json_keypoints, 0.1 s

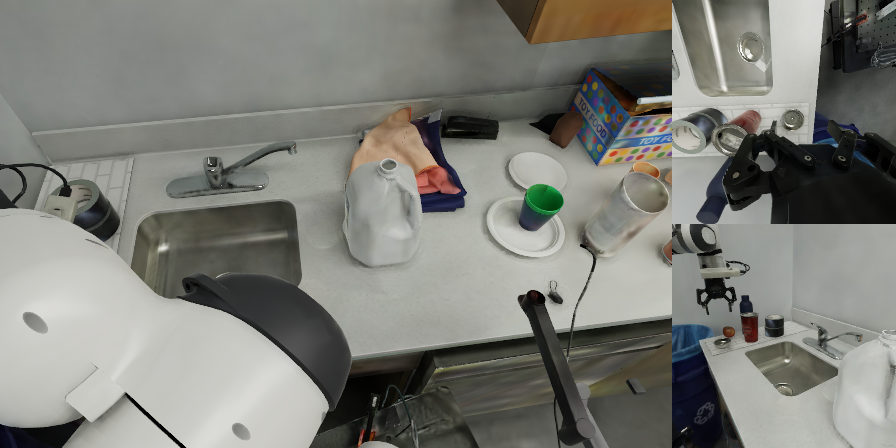R 461 330 186, -1 0 -100, -98 21 1, 88. Camera 15 -5 824, 56 -19 -80, -33 -94 0
{"arm": {"points": [462.0, 330.2, 306.2, 513.8, 318.4, 185.9, 408.7, 341.4, 186.5]}}

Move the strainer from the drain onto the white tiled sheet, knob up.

{"done": true}
